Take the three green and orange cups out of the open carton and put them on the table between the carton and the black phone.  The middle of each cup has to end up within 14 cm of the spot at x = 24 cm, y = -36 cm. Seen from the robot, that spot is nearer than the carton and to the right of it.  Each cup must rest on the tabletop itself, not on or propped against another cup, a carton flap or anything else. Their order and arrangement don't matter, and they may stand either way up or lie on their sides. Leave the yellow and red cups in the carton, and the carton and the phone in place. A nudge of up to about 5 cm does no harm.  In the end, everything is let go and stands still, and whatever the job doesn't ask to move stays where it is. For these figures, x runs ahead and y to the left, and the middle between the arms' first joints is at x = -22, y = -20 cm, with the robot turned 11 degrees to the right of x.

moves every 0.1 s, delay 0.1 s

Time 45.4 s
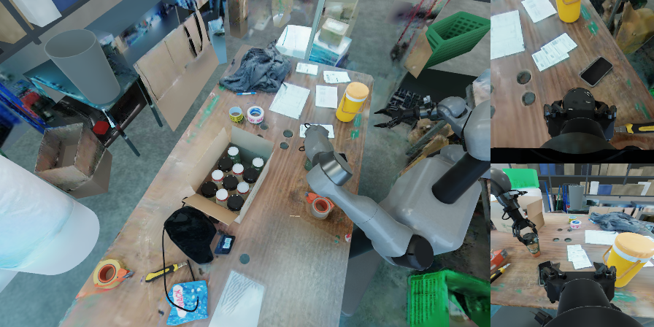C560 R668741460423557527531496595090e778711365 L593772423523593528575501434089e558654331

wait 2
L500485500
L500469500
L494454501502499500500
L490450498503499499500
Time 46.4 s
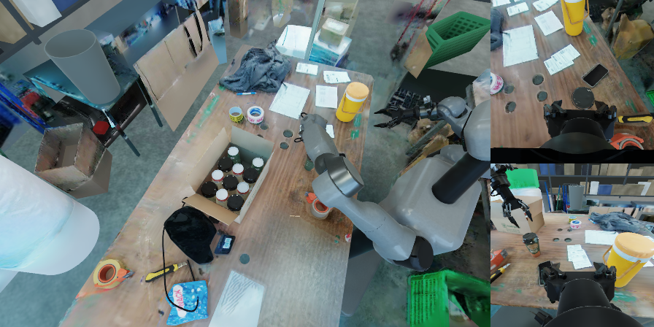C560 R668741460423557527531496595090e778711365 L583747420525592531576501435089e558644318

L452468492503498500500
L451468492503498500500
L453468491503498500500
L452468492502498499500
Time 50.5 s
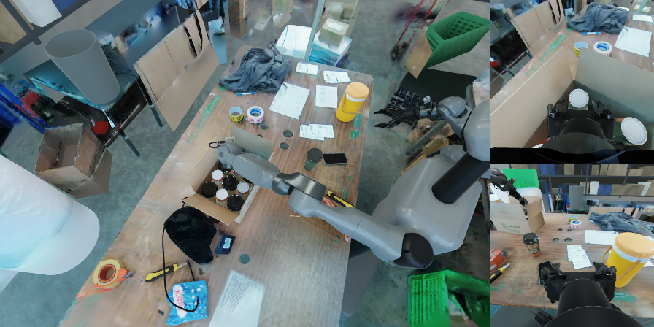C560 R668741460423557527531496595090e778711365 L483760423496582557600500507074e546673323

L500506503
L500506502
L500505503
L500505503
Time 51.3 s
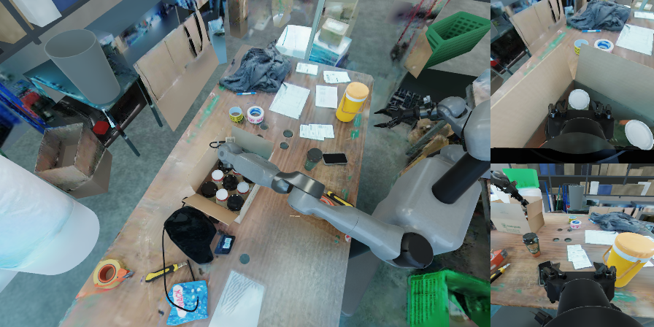C560 R668741460423557527531496595090e778711365 L483764425496582556600501507072e546677326

L501505504
L501505503
L501504503e498504498
L502503502
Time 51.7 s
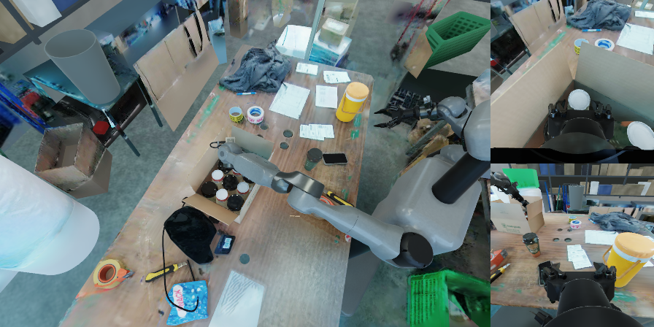C560 R668741460423557527531496595090e778711365 L483766426496583556600501507072e546678326

L501501502
hold
hold
hold
L501501500500500500473
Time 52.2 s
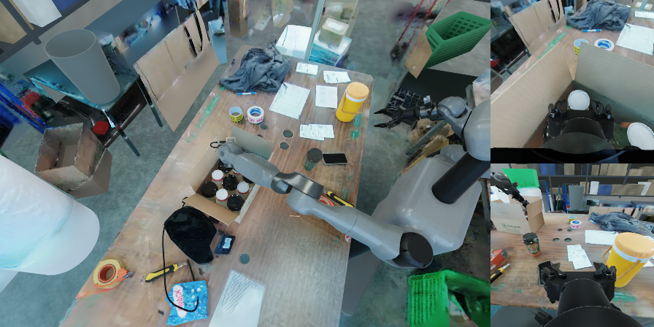C560 R668741460423557527531496595090e778711365 L483766426496582557600501507072e546679326

L500501500500500500473
L501501500500500500480
L500500500500500500487
L500500500500500500487
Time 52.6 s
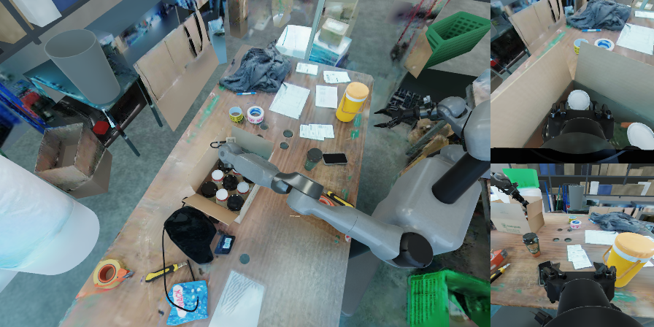C560 R668741460423557527531496595090e778711365 L483766426496582557600501507059e546679326

L500500500500500500487
L504495498
L508490496
L512482494501504500490
L515477494501507500490
L513471494501509500490
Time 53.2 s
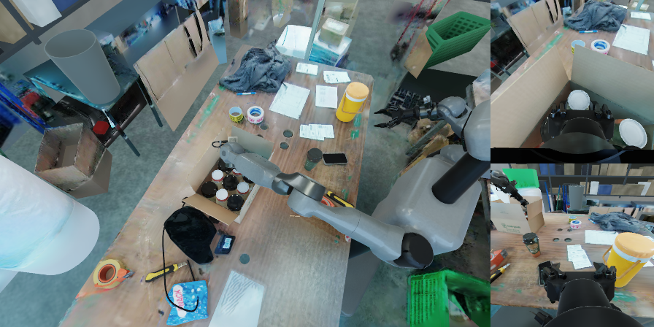C560 R668741460423557527531496595090e778711365 L487762424497582557600501504059e545673323

L512467494501510500490
L505460496500508501490
L501456498500506501490
L498449501499503503490
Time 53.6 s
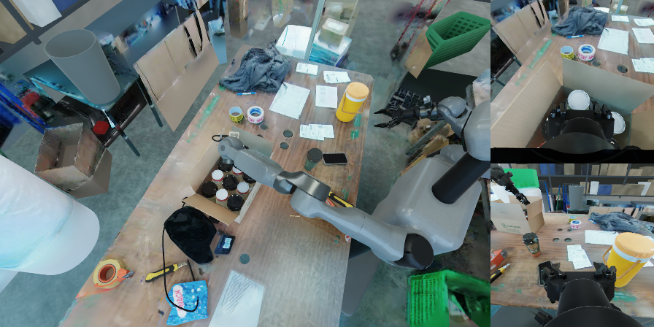C560 R668741460423557527531496595090e778711365 L491749422505582557600500491059e547666320

L496445501499501504490
L497439502499502505490
L496438501499502506490
L497436502500503507490
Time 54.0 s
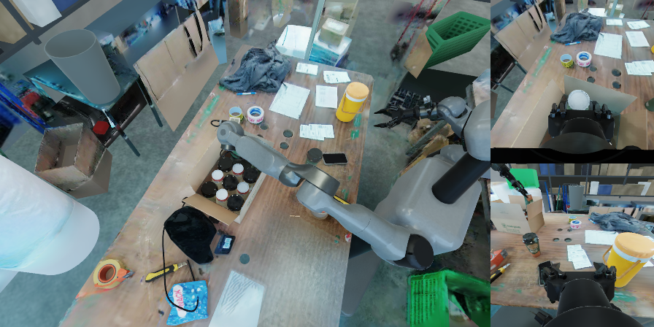C560 R668741460423557527531496595090e778711365 L491729422504584554599504487059e550658321

L499436502501504507490
L512441508503506505490
L523445513504508503490
L536453519506510500490
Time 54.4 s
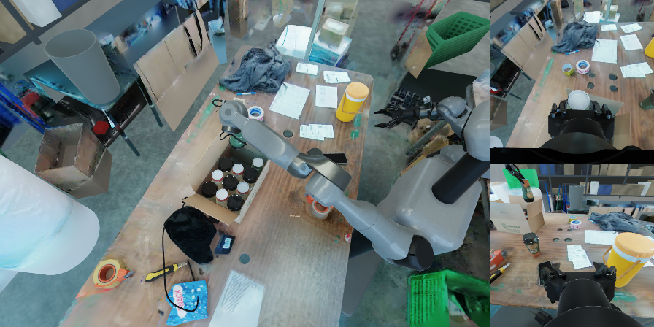C560 R668741460423557527531496595090e778711365 L494706423502583556597510480059e555650323

L541458522507511498490
L545463521507512496490
L545464522507512496490e504496503
L525476513505507498490
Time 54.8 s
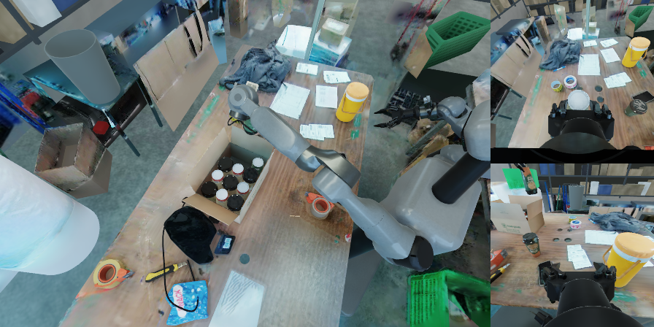C560 R668741460423557527531496595090e778711365 L511691431515578561594509466059e559646324

L509488506503502499490
L500498500
hold
L500498500
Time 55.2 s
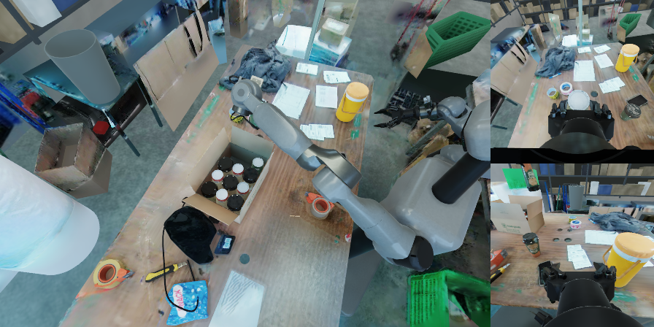C560 R668741460423557527531496595090e778711365 L515687433518576563592509463059e559646324

L500497500
L500498500
L500498500
L500498500
L500498500
L500498500
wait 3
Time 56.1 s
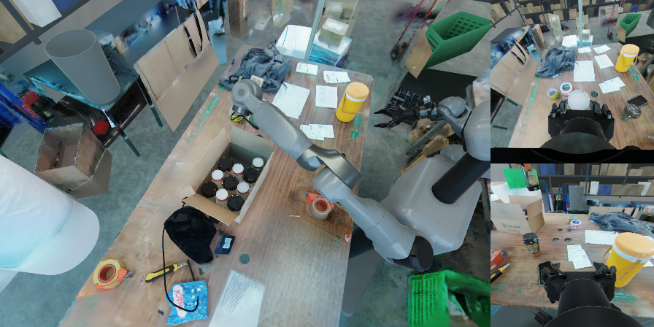C560 R668741460423557527531496595090e778711365 L515686433518576563592509463059e559646324

L502503503e501500501
L506513509e501500502
L513528517e501501503
L523544524e501502505
L533556527e501503506
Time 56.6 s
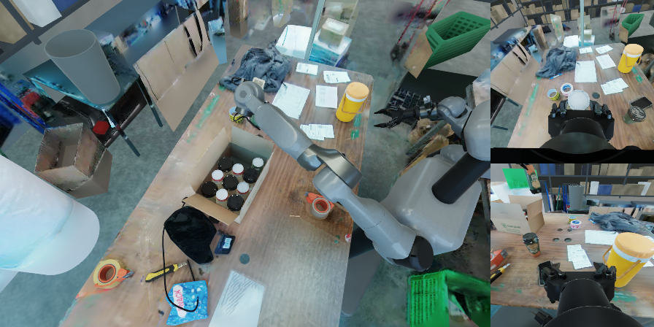C560 R668741460423557527531496595090e778711365 L517692438517575564593510464059e559646324

L542568526498501498490e501504506
L549575522497500497490e501504507
L554580516497499496490e502504508
L557582508496498496490e502504508
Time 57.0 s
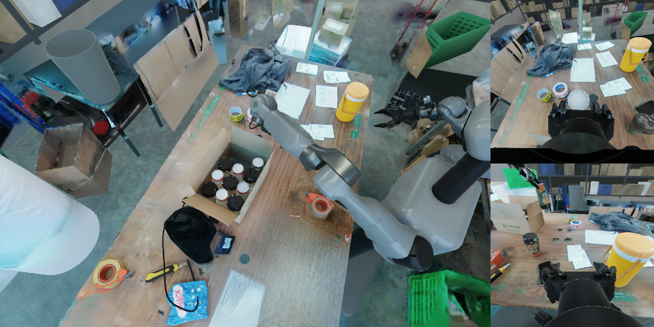C560 R668741460423557527531496595090e778711365 L532716449516575564594508466059e560646326

L557582497494497497490e502504507
L556578488494496497490e501503506
L554570481494496497490e501503505
L548563476493497498490e501503505
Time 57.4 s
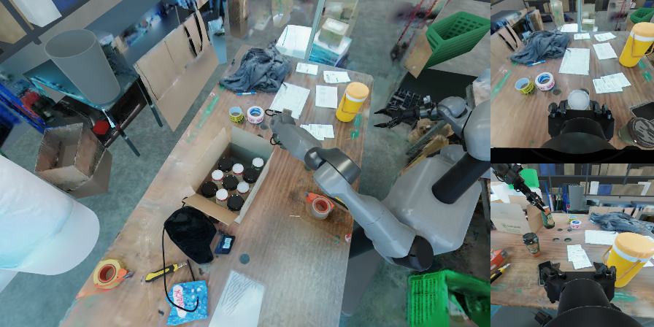C560 R668741460423557527531496595090e778711365 L552746449514577562596504473059e561647328

L539552475493497499490e501503505
L530538478495498499490e501502504
L519523485497499500490e501501502
L508511493e500501502
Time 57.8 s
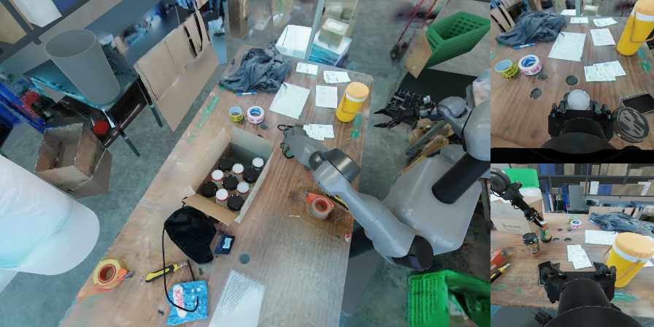C560 R668741460423557527531496595090e778711365 L565763441512582557597501477059e561648330

L503504498
L502502500
L502502500
L502502500
L502502500
L501502500
hold
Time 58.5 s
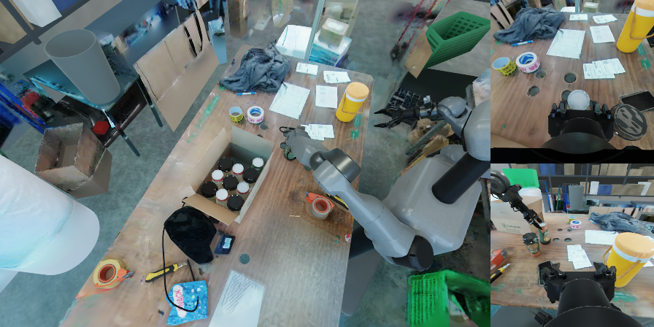C560 R668741460423557527531496595090e778711365 L566765440512582556597501477059e561648330

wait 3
L500501500
L500503500
L500505500e485514492
L499505500e481519489
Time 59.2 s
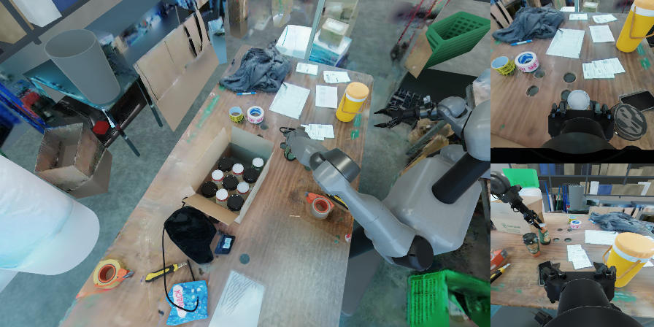C560 R668741460423557527531496595090e778711365 L567766440512582556597501477059e560649330

L500503501
hold
Le496504497
Le496504497
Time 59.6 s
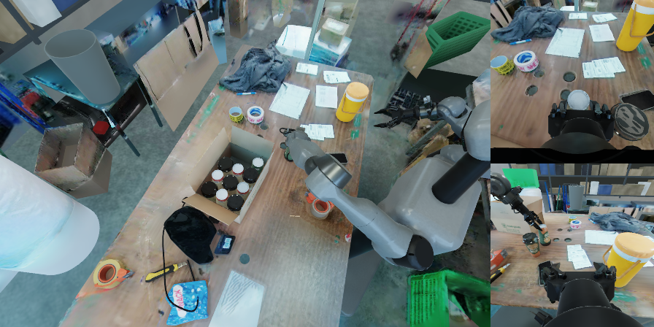C560 R668741460423557527531496595090e778711365 L567767440513582556597501477059e556653327

hold
hold
L498500500
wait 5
L500500499500500500514
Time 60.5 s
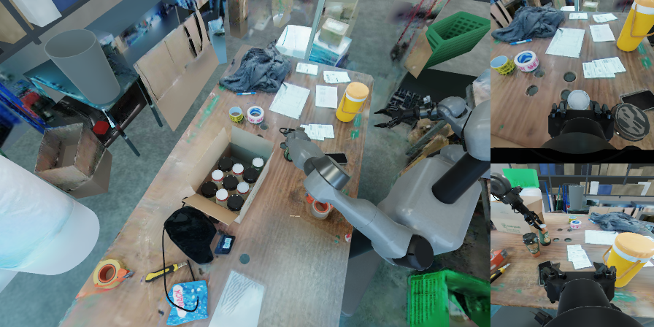C560 R668741460423557527531496595090e778711365 L567767440512582556597501477059e555654327

L500500499500500500514
L500500500500500500512
hold
hold
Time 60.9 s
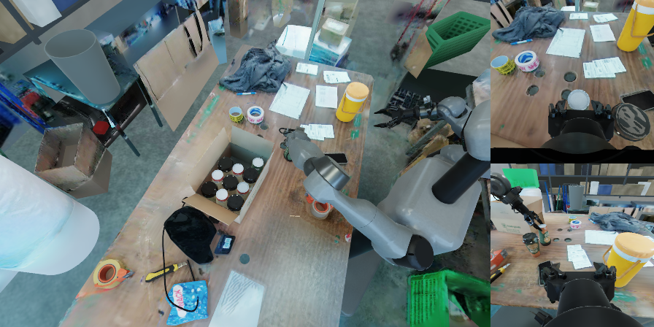C560 R668741460423557527531496595090e778711365 L566767440512582556597501477072e555654326

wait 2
L501484499
L501468499
L496453500502505502500
L492450497504511504500e499483476
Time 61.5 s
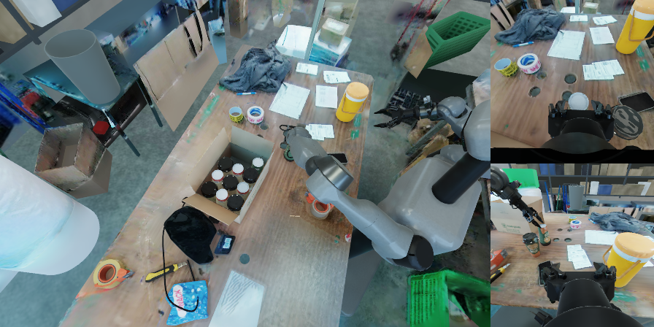C560 R668741460423557527531496595090e778711365 L566759439513582556597501476072e556651324

L476454491505511505500e493489471
L464458487505510505500
L458463484505509504500
L455465483505509504500
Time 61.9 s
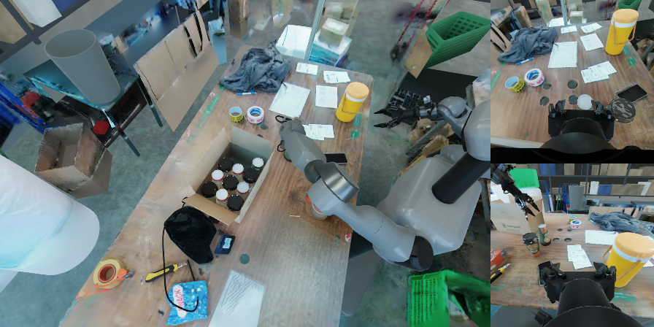C560 R668741460423557527531496595090e778711365 L557742435517580558591509460072e555646314

L453467482504509503500
L453467483504509502500
L452466483504509502500
L452467483503510501500
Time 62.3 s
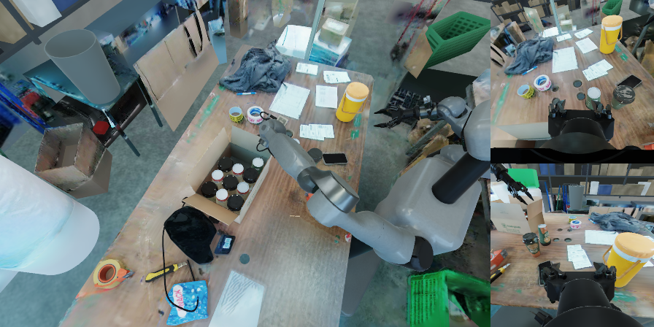C560 R668741460423557527531496595090e778711365 L540729427524577559584514447072e552645307

L453468483502510500500
L451469483502510500500
L468480491502505501500
L485492500
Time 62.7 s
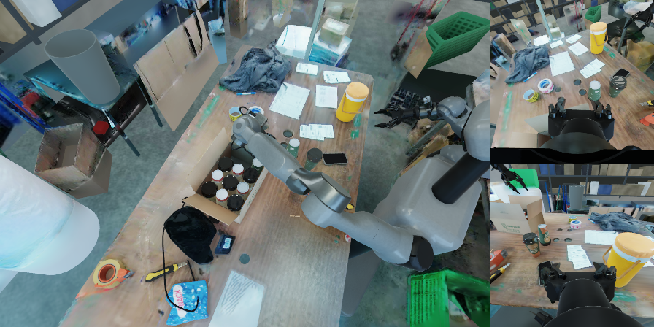C560 R668741460423557527531496595090e778711365 L524718420533576556575515436072e550649309

hold
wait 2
L498512499498503502500e500504508
L491541494492509506500e501514525
L484575484484516511500e503527545
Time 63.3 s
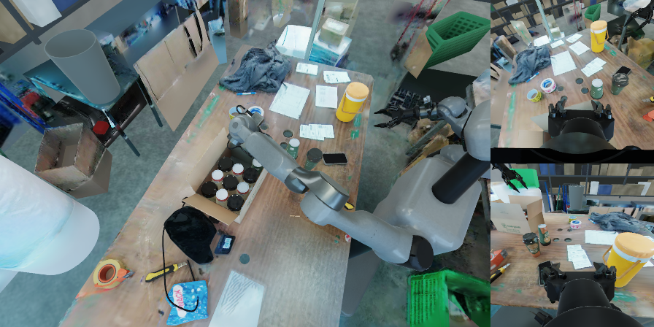C560 R668741460423557527531496595090e778711365 L521720420532578554572517433072e550652312

L481593475479522515500e507537557
L480588471477526517500e512541557
L482567473479524515500e513539548
L487539483487516510500e510527530
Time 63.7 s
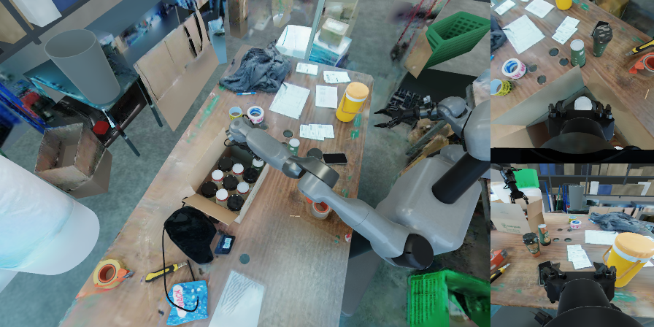C560 R668741460423557527531496595090e778711365 L515753410527594519542506410072e553665332

L492514493495506505500e504510511
L495502497
hold
hold
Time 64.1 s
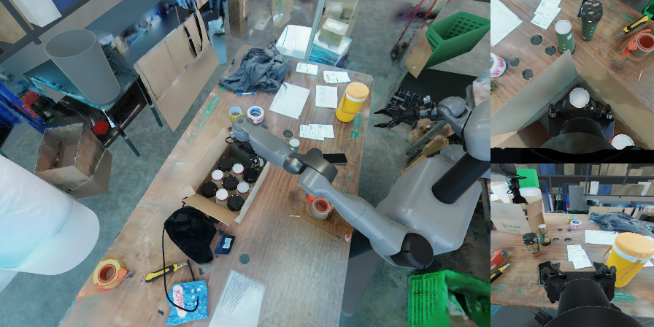C560 R668741460423557527531496595090e778711365 L512760407522597509533501406072e555670338

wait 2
L501502500
L503505500
L504507500
L504506498
L502504499
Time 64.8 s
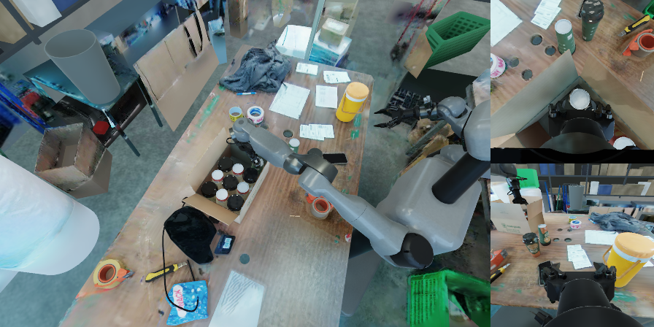C560 R668741460423557527531496595090e778711365 L513762407522597509533501406072e555670338

L502504499e496502495
L501504499e495503494
L505504501
L505505500
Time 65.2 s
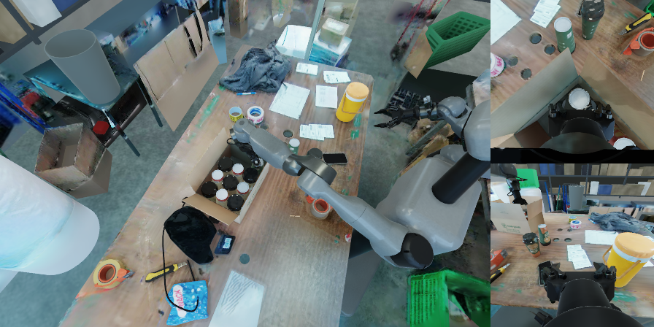C560 R668741460423557527531496595090e778711365 L513763407522597509534501406072e554671337

L503505499
L502504499
L502504499
L502505499
